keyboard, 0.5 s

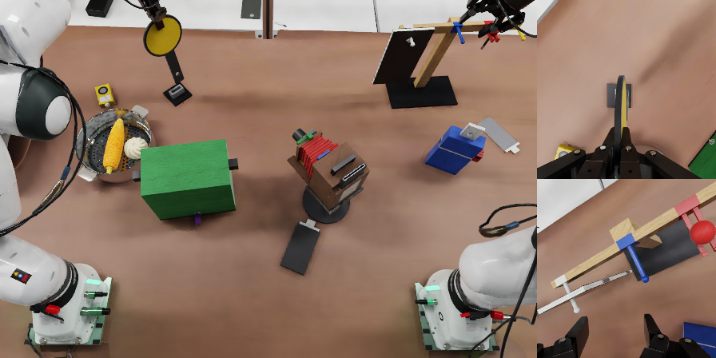R 546 720 779, -33 93 17, 87 37 -33, 62. L -308 779 843, 6 100 -2, 68 -5 -73, 7. Camera 1105, 1 91 42, 100 -1 0

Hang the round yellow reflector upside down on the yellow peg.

R> a46 r1 s16 k5 e7 j9 x1 L> d38 r22 s28 k5 q7 l10 x7
